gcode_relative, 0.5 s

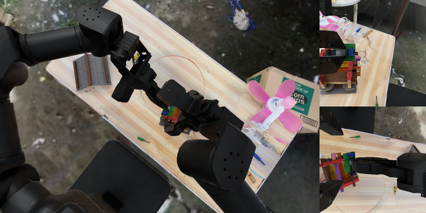R 447 8 354, -6 34 -94, 100 9 -3, 95. L 455 57 309, -1 -68 -74, -31 70 -64, 14. Camera 342 -12 985, 14 11 -98, 62 -78 0

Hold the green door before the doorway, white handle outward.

T1 G91 G1 X20.6 Y28.8 Z25.6 A-0.1 B-6.4 C2.4 S55.4
T2 G91 G1 X6.2 Y47.0 Z-15.2 A-3.4 B9.5 C6.4 S0.0
